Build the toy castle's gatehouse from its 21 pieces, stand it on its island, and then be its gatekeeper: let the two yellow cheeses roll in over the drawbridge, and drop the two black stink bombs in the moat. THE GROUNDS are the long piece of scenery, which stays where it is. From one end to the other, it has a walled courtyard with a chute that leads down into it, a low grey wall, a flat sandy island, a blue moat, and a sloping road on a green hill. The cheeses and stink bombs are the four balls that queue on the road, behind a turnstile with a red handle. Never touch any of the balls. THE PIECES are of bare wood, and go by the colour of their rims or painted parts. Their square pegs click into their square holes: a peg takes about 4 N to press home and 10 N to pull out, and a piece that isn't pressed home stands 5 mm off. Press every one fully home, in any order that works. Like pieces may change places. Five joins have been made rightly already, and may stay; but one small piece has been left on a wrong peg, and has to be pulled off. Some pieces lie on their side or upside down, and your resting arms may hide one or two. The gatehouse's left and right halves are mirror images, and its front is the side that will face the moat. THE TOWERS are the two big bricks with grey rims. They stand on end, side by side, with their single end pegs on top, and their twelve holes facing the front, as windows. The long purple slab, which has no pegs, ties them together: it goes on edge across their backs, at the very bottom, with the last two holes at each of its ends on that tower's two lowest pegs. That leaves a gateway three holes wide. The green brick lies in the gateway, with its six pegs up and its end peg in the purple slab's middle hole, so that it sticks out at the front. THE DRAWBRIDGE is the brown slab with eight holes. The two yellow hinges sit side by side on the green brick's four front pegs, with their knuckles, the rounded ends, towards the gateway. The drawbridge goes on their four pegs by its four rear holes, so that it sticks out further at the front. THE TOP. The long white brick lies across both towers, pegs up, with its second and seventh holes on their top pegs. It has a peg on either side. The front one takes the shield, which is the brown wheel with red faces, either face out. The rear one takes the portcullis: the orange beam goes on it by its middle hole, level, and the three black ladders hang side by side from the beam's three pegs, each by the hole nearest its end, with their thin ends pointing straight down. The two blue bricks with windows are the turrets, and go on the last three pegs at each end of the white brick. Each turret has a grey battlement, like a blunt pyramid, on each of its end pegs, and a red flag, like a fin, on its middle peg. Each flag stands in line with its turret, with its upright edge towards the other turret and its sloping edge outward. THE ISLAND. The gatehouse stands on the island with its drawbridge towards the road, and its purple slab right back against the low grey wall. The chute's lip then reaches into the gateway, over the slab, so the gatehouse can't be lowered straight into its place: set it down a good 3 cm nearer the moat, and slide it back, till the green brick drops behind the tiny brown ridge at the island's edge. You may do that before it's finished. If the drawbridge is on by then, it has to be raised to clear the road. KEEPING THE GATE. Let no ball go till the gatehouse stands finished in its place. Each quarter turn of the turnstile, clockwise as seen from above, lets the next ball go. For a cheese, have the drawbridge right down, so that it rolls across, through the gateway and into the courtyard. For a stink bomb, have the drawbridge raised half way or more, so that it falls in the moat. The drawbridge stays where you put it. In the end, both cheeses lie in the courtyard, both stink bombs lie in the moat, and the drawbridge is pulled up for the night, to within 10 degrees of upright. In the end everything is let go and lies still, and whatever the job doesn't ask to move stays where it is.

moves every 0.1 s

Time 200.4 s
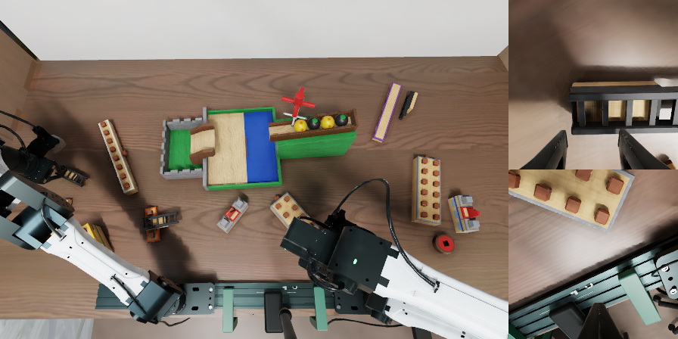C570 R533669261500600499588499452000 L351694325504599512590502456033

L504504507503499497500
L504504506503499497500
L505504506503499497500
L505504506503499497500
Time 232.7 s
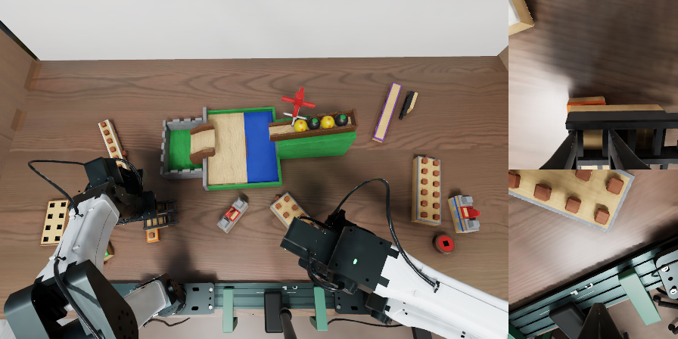C570 R533669261500600499588499452000 L423691297498599517599499516019

L493505491496497500490
L496505490496498501490
L499505491497499501490
L501505490497500501490
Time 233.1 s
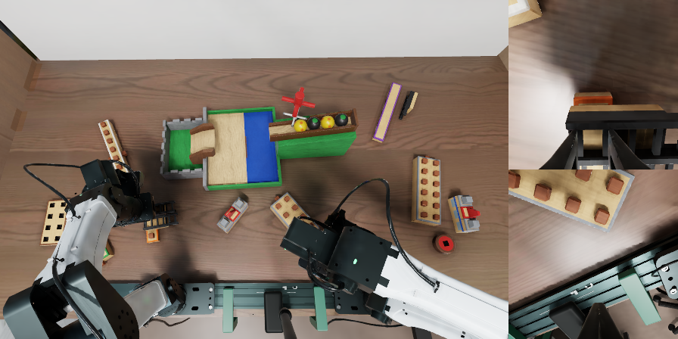C570 R533669261500600499588499452000 L422691296499599516598499518019

L503505491497500501490
L504504494497500501490
L504501498
L505501499
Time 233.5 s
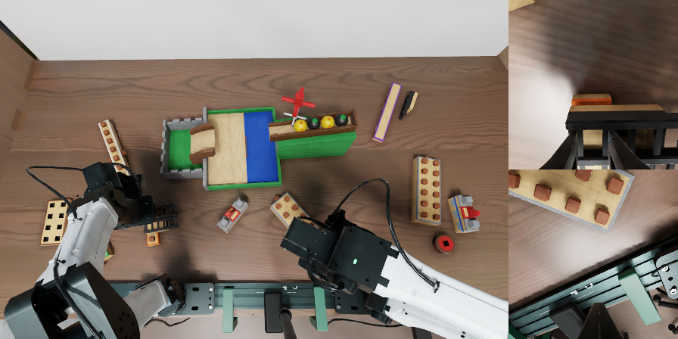C570 R533669261500600499588499452000 L423692294499599514598499517019

L501501501
L497501502
L496501502
L497503502
L498505502
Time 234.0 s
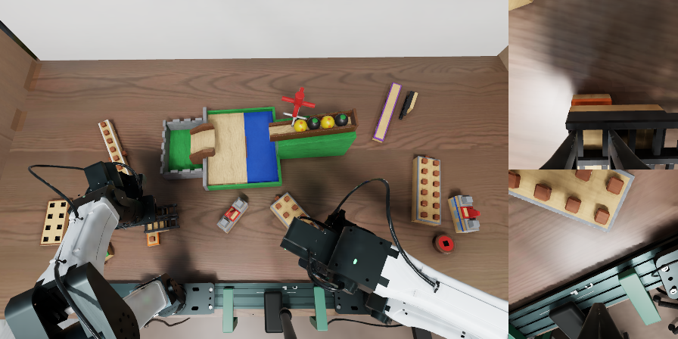C570 R533669261500600499588499452000 L423692294499599514599499517019

L498505501
L498505501
L498504502
L498504501
L498504501
L498504502
L498504502
L498504501
L498504501
L498504501
L498504501
L498504502
L498503501
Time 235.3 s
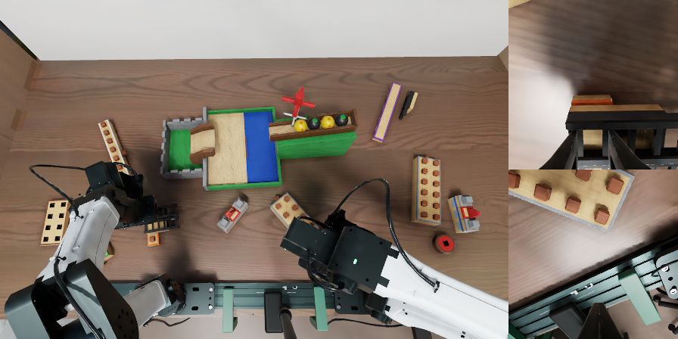C570 R533669261500600499588499452000 L423692294499599513599499517019

L498503501
L498502501
L499502501
L499498500
L500495499500500500490
L500488499
L499481501
L497482507
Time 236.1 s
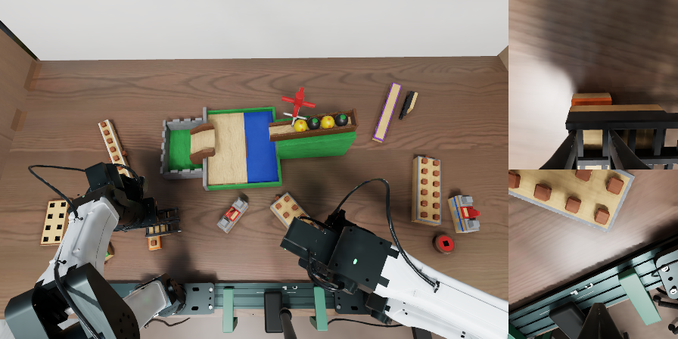C570 R533669261500600499588499452000 L424691292500600510598498517019

L493483517505500503490
L493486519505500504490
L494489516504500503490
L493489517504500503490
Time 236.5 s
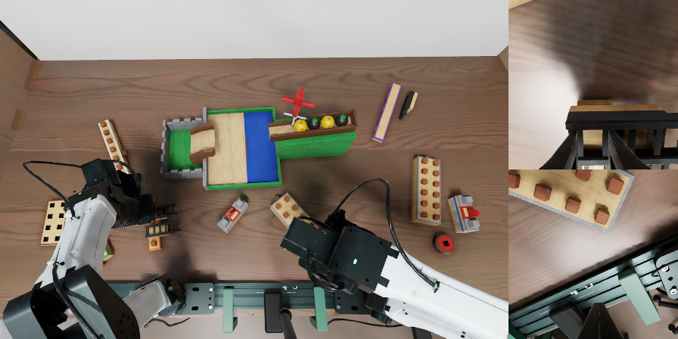C570 R533669261500600499588499452000 L423689294499599512599499517019

L494490518504500503490
L495491518504499503490
L496492515503499503490
L496492513503499502490
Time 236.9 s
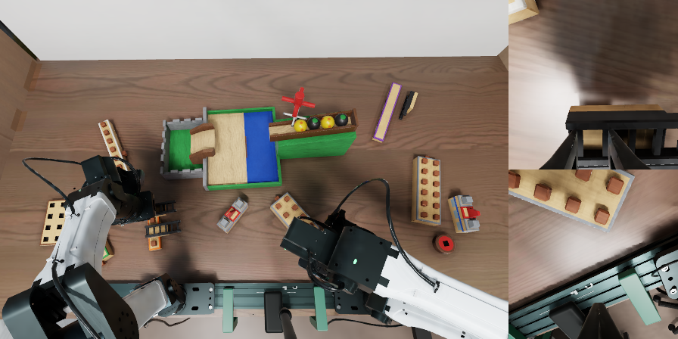C570 R533669261500600499588499452000 L423688296499599513599499517019

L496493512503500502490
L496493511503500502490
L496493511503500502490
L496493511502500502490
L496493511502500502490
L496493511503500502490
L496492511503500502490
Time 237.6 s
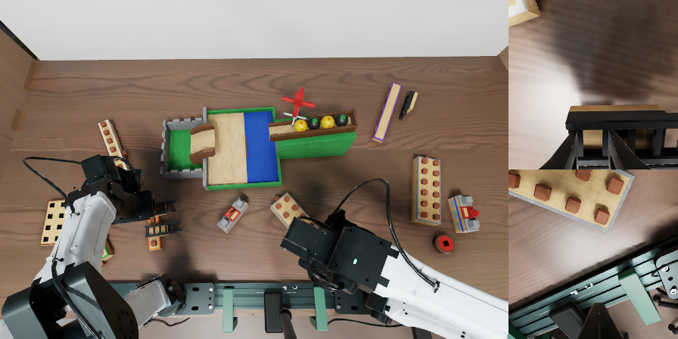C570 R533669261500600499588499452000 L423688296498599513599499517019

L497493510503500502490
L497493510503500502490
L497493510503500502490
L497493510503500502490
L497493510503500502490
L497493509
L497495506
L498497503
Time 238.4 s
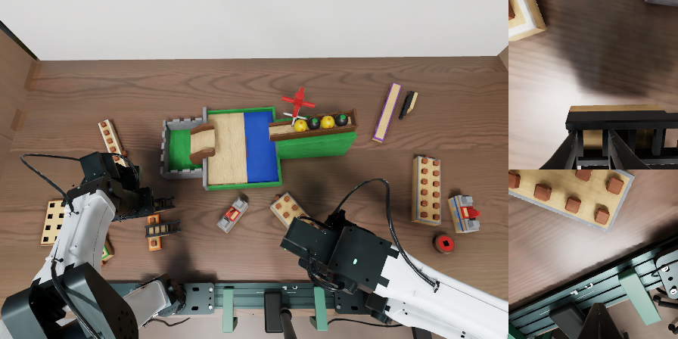C570 R533669261500600499588499452000 L422687298497599516599500517019

L499499502
L500499501
hold
L501492499
L502485496
L504486491
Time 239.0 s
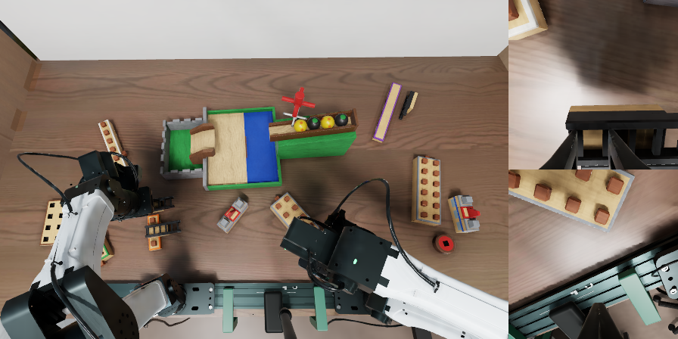C570 R533669261500600499588499452000 L422685298497599516598500517019

L505490488
L506497485
L508502482499501499490
L509507480497501498490
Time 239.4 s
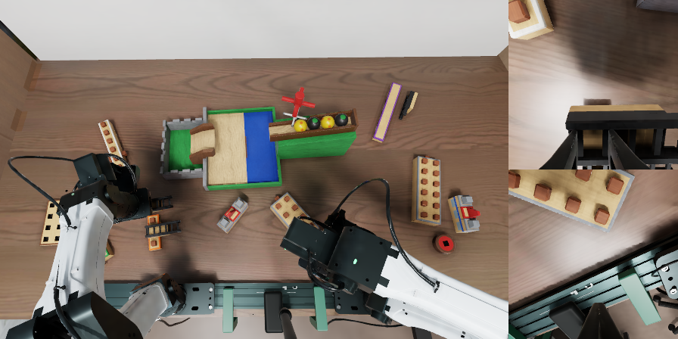C570 R533669261500600499588499452000 L423681297495598520598501517019

L507511482496501498490
L506514485496501498490
L505516486496501499490
L504517489497501499490
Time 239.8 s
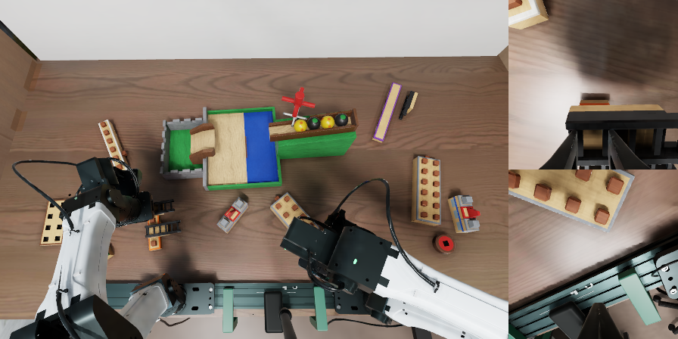C570 R533669261500600499588499452000 L423683295495598519598501517019

L503515489497501499490
L504512489496501498490
L504511489496501498490
L504510489496501498490
L503510489496501499490
L503510489496501499490
L503510489496501499490
L504510489496501498490
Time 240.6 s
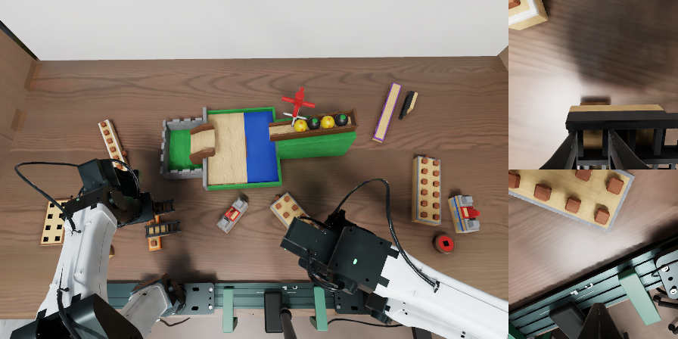C570 R533669261500600499588499452000 L423684295495598519598501517019

L504510489496501498490
L503508491497501499490
L503507492497501499490
L503507492497501499490
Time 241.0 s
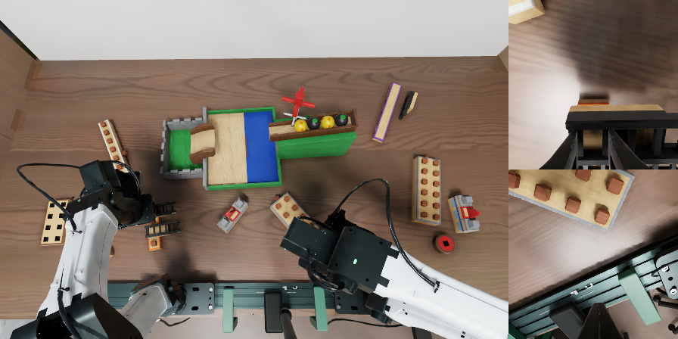C570 R533669261500600499588499452000 L424685294496598519598501517019

L502506493497501499490
L502506493497501499490
L502506493497501499490
L502506493498501499490
L502506493
L503506494
L502504496
L502504496
L501504496
L501504496
L501504496
L501504496
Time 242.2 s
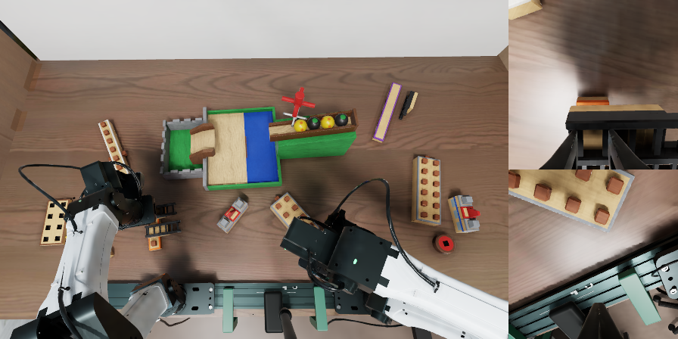C570 R533669261500600499588499452000 L424686293496598518599501517019

L501504496
L501503496
L501502498
hold
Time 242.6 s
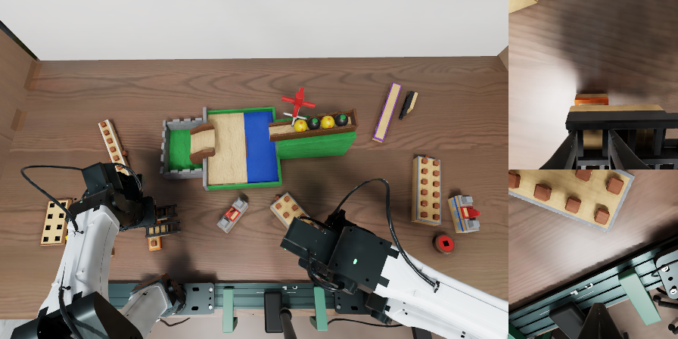C570 R533669261500600499588499452000 L424686293496599517599501516019

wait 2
L500503498
L499505497
L500507496
L499508496
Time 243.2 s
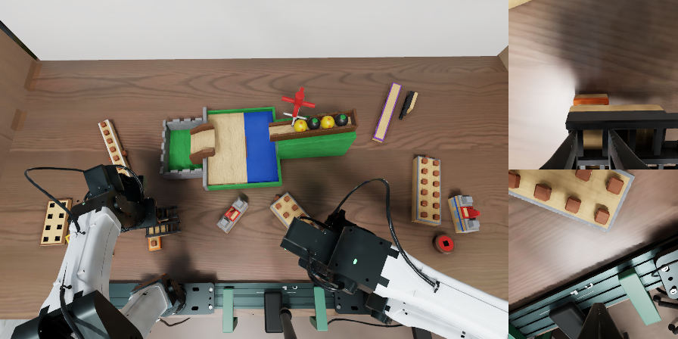C570 R533669261500600499588499452000 L425688292496598517599501515019

L499505497
L498502498
L498501499
L498501499
L498501499
L498500499
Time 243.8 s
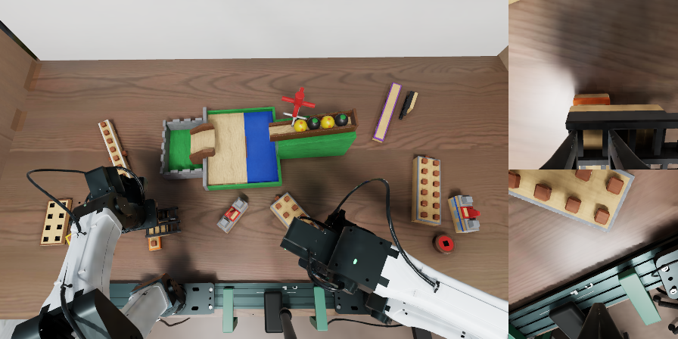C570 R533669261500600499588499452000 L424689292496598517599501515019

L499500498
L499500499
hold
L500502498500498500490
L500504496
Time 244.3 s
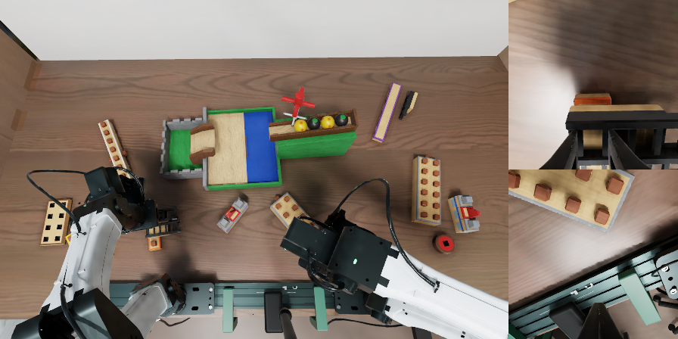C570 R533669261500600499588499452000 L424690291496599517599501515019

L500503496
hold
hold
hold
hold
